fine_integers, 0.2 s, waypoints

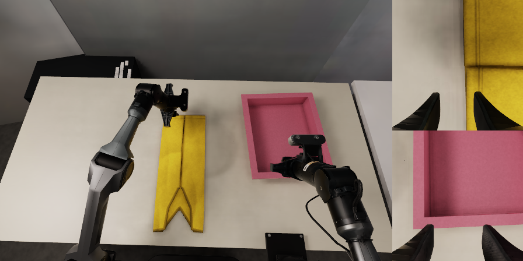R 284 -279 213, 45 -1 -89, -1 -100 1, 44. L 549 89 53, 26 -29 -92, -96 2 -28, 31. Camera 62 -5 887, 43 1 -90, 3 -100 0
28449,-27896,21331,30503,-69,7216,4443,54889,8888,5324,21027,-22388,6291,3133

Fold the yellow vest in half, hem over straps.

28453,-27896,21306,30503,-67,7218,4474,54490,8564,4771,20912,-22191,6069,3157
